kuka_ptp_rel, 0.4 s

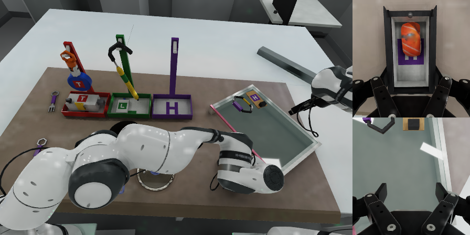R joints -9 -8 -12 -127 11 130 -52, 529 -563 213, 23 11 -97, 43 -90 0, 80. L joints -49 49 -40 -80 52 114 -105, 259 -281 22, 26 3 -96, 10 -99 -1, 75. Camera 5 0 851, 57 -2 -82, 4 -100 5

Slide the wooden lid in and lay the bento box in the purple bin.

R: GRIP(79.5)
L: PTP_REL {A1 4.10, A2 -6.79, A3 -2.56, A4 -2.44, A5 -3.66, A6 -3.16, A7 1.58}
L: GRIP(34.8)
